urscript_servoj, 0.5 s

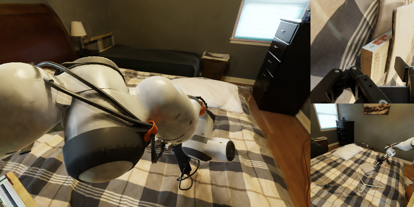R joints -47 63 21 -82 37 123 -42, 637 -178 71, 24 74 -63, 21 59 78, 56. Camera 117 -403 695, 70 46 -55, 57 -82 3
servoj([-0.8164, 1.1075, 0.3653, -1.4391, 0.6376, 2.1423, -0.7320])
rq_move(92)

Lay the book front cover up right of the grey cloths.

servoj([-0.7746, 1.1702, 0.3781, -1.4309, 0.6647, 2.2407, -0.7322])
rq_move(94)
